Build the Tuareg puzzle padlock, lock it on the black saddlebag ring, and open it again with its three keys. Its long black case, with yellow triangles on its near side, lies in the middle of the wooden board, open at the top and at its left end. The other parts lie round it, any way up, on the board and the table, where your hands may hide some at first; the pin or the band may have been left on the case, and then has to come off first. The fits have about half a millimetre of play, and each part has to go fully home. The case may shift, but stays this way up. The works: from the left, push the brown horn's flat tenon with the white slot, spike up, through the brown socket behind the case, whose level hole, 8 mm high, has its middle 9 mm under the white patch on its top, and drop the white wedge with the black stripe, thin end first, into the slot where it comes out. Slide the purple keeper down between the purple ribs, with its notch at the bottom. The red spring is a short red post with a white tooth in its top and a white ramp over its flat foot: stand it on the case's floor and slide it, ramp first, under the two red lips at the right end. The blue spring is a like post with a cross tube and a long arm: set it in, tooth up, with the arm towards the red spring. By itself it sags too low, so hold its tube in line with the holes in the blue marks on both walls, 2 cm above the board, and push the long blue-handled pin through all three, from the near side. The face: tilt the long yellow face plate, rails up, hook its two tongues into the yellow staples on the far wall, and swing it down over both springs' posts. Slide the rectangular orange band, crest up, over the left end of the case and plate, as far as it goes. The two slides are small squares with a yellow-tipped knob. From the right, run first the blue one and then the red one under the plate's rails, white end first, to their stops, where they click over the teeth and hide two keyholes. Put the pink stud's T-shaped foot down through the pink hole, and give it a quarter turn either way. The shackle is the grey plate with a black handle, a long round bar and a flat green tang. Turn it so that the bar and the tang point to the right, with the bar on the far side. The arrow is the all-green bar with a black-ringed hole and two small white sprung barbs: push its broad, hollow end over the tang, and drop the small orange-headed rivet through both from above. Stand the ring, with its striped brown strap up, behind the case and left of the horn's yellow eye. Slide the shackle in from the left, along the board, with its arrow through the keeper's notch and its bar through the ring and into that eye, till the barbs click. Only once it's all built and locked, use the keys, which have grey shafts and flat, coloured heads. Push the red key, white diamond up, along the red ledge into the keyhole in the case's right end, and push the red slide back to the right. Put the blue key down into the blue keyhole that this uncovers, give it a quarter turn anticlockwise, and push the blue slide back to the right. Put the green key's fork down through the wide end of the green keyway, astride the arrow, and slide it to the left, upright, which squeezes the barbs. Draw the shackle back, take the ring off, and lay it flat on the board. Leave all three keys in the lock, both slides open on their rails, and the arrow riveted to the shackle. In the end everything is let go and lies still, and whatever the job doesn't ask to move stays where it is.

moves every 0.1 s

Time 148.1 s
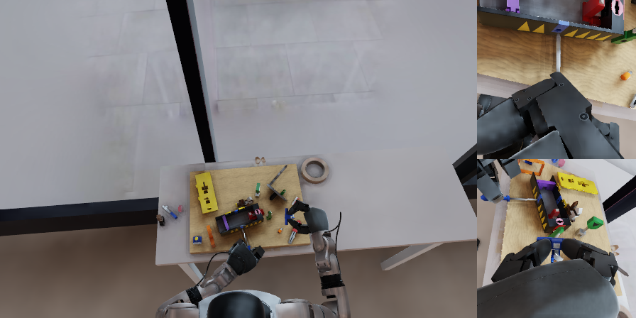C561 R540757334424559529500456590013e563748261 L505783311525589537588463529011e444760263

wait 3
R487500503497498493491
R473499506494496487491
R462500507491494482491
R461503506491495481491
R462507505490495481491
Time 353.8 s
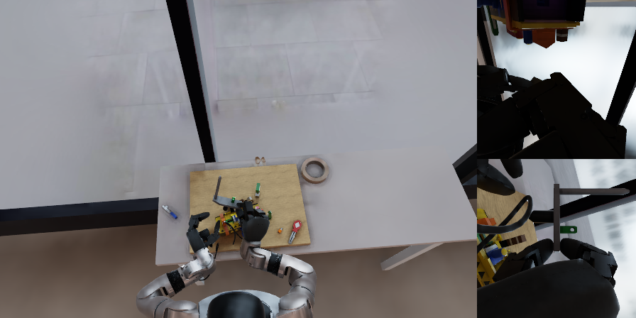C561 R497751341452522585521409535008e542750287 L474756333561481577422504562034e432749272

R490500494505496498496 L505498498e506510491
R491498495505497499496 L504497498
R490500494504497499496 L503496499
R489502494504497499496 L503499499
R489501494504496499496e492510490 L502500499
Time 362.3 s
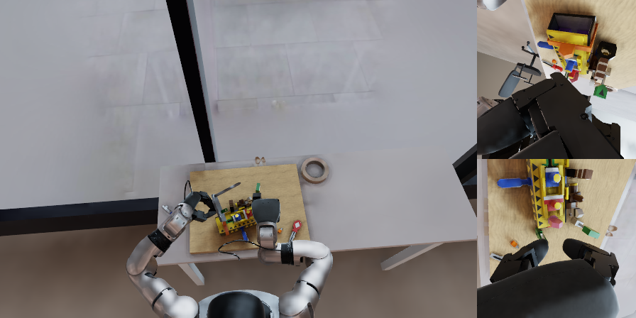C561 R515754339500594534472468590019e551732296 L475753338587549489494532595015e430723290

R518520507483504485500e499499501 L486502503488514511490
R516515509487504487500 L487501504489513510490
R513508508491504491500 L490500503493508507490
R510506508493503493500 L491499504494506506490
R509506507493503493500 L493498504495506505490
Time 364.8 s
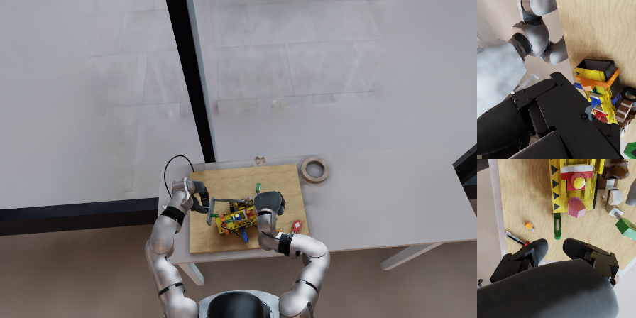C561 R523763342525597507473500596019e549731297 L468753339551558436520564574015e445714301

hold
R500505501500500500507
R501511502500500500507
R500509502501500500507
R500509501500500501506
R499509501500499501505
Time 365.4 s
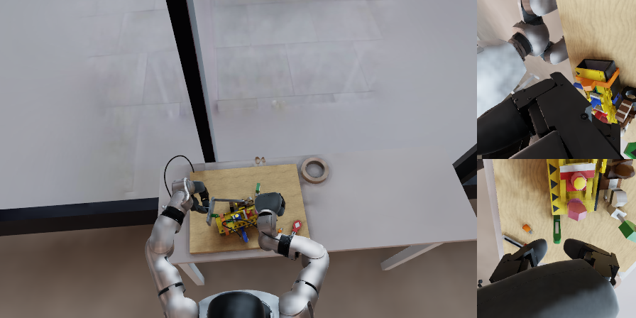C561 R523767343525597507474499597022e549734296 L468753339551558436520564574015e445714301

R499510501500499500505
R499506501500499500505
R499505501500500500505
R499507500500500501505
R500508500500500501505
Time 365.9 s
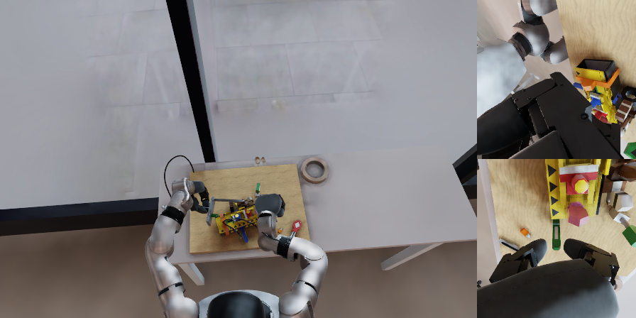C561 R524770343525597507474499596022e548736295 L468753339551558436520564574015e445714301

R500507500500500500489
R499505500500499500489
R499503500500499500481
R499501499499499500484
R499500500499500500493
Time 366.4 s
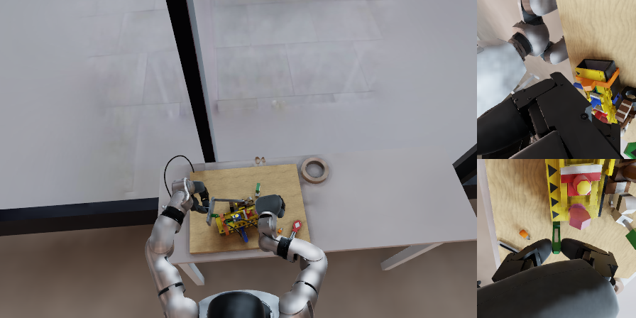C561 R524772343525597508473499596010e548737295 L468753339551558436520564574015e445714301

R498500500500500501494
R498500500500500501494
hold
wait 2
R499487500
R499475499
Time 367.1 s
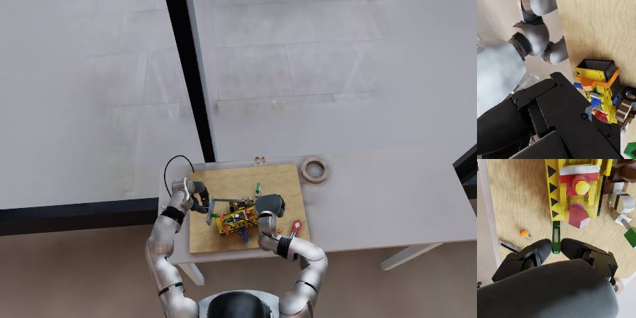C561 R524769343524597507474499596010e548736295 L468753339551558436520564574015e445714301

R499479499
R499491499
R501499499
hold
hold
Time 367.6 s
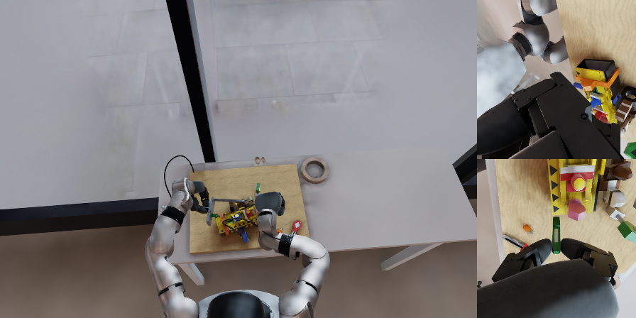C561 R523766343523597507473500596010e549733296 L468753339551558436520564574015e445714301

R502499501
hold
hold
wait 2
R499488499503497503494
R497476497506494507494
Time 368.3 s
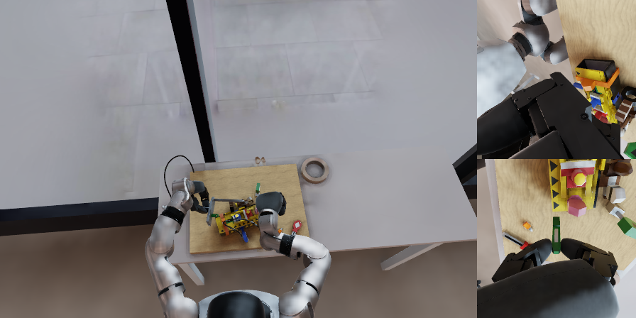C561 R524764343523597509472497596010e551732295 L468753339551558436520564574015e445714301

R493474494509490512494
R489480493510488515494
R490487492510487516494
R490486493512487517494
R490486493513487517494
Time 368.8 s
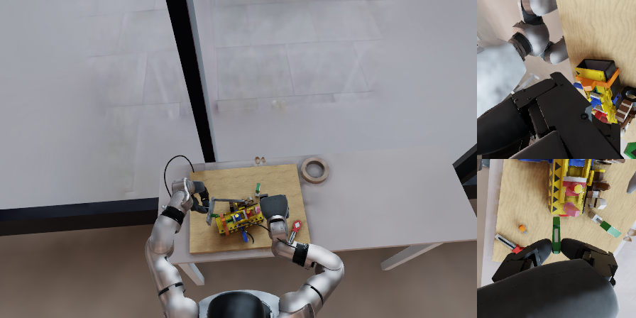C561 R522757339500597526460477589010e559734288 L468753339551558436520564574015e445714301

R489485494513487517494
R490485494512487517494
R491485494512487517494
R491486493513487517494
R490486493513487517494
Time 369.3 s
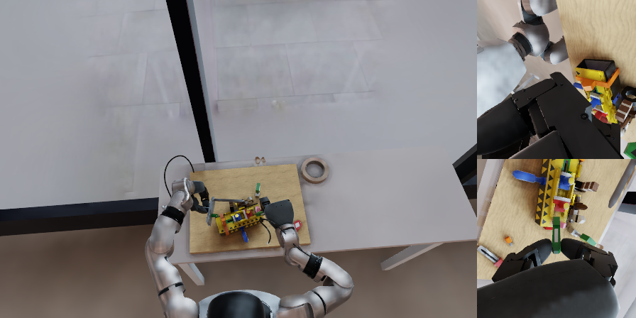C561 R520753337472588540454452575010e565738278 L468753339551558436520564574015e445714301

R491486493513487517494
R492486493512487517494
R493488493512487516494 L512499495499500499490
R493488492512487516494 L525498489
R494489492511488517494 L534497485497500497490
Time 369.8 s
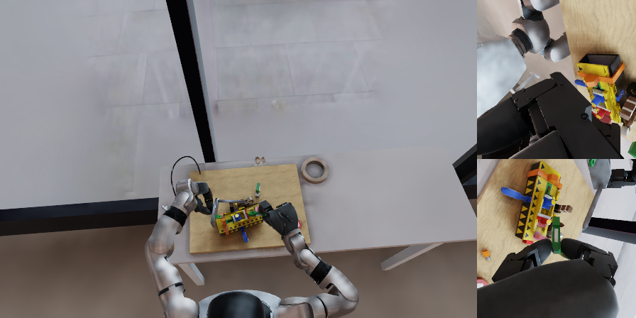C561 R516748334446570547455429554010e567739271 L473753337552557436521564574015e445713301

R495491492510489516494 L533498485497499497490
R496493494507492512494 L523499490498499498490
R496494494507492512494 L512499494
R496493493508490514494 L505499498
R496493492509489517494 L502499499
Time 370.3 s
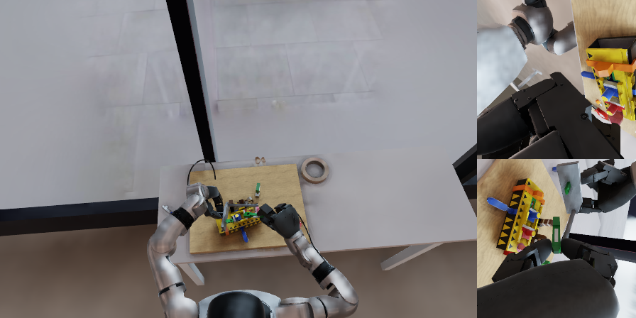C561 R514745331428552546463415537010e567740270 L480753334553554435522565573015e446713301

R495493491510488517494 L502500500
R495493491510488518494
R495495491510487517494
R496501492507490513494
R498506494504494509494
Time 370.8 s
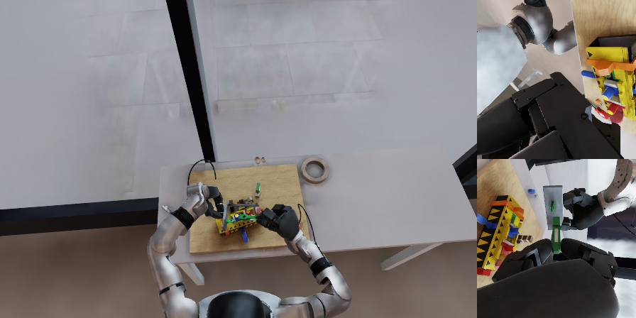C561 R512743329412528539478404518010e564743272 L480752334553554435522565573015e446713301

R499508495502496506494
R499508496502497506494
R499508497502497506494
R500506497501497505494
R501503498500498503494
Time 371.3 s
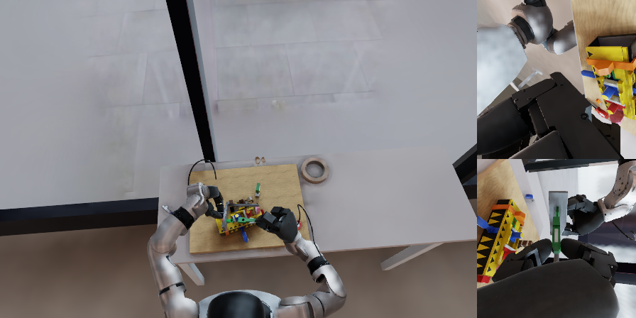C561 R512747328409522536482403513010e561745274 L480752334553554435522565573015e447713301

R501500498
hold
R500499499499500503494
R500499499499500503494
hold
hold
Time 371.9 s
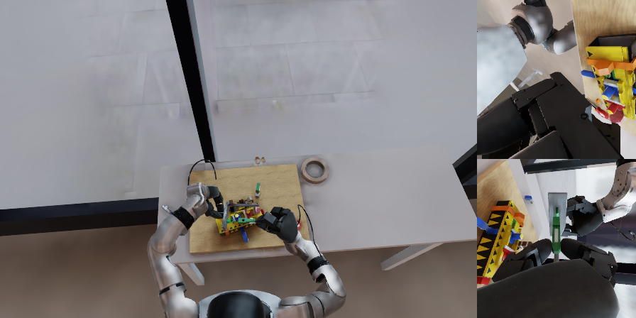C561 R512747328409520535483402513010e561745274 L480752334553554435522565573015e447713301

hold
hold
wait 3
R497500499
R494500499501500501494
R492501499502500501494
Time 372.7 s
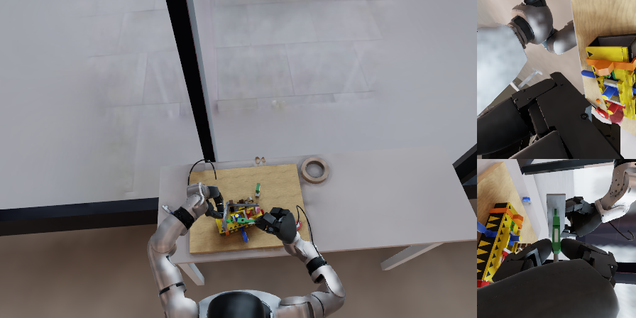C561 R511747327408518535486402513010e561746274 L480752334553554435522565573015e447713301

R492502499503500501494
R495501500
R498501501
hold
hold
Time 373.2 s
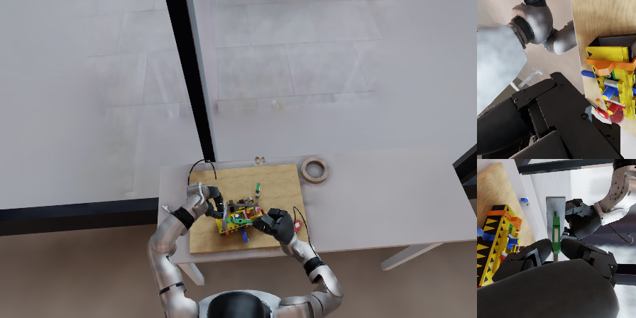C561 R509747327408516536487402512010e559747274 L480752334553554435522565573015e447713301

hold
R499500502
R499500501
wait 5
R499499500
hold
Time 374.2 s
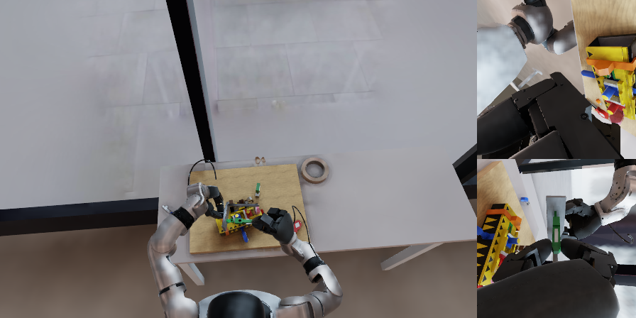C561 R509747327408517536486402511010e559747274 L480752334553554435522565573015e447713301

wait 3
R499500500
R497500500
R497500500
hold
hold
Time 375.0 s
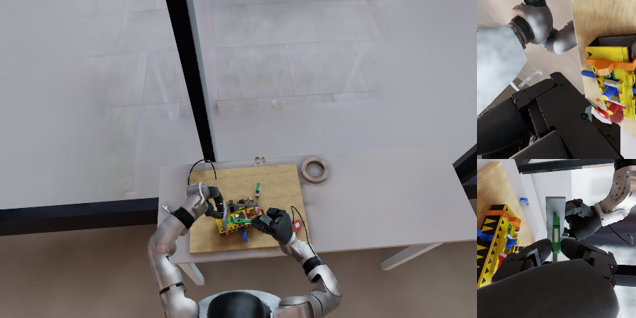C561 R508747327408517536486402511010e559747274 L480752334553554435522565573015e447713301

hold
hold
R500500499
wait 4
R501501500
R501502500500500499494
R501502500
hold
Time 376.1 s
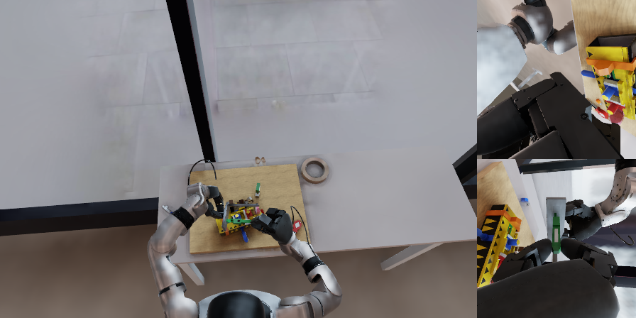C561 R508747327408517536486402511010e559747274 L480752334553554435522565573015e447713301

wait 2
R499500501
R496501501
R497500501
R497499501
R498499500
